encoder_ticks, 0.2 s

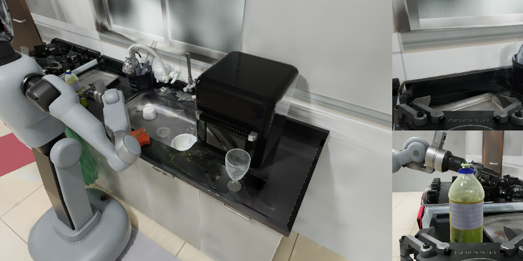R joints -53 40 -12 126 39 -14 -35, 282 81 261, 7 98 -16, 100 -7 0, 101. L joints 110 -62 -77 -135 -42 34 24, 418 342 294, 93 -26 -27, -27 -96 -2, 102. Camera -348 -1084 989, 62 41 -67, 54 -84 -1
1443,2504,1909,3478,2490,1890,1645,101,3296,1348,1175,515,1575,2431,2326,102

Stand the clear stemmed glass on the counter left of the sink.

1402,2427,1954,3495,2524,1934,1639,101,3296,1348,1175,515,1575,2431,2326,102
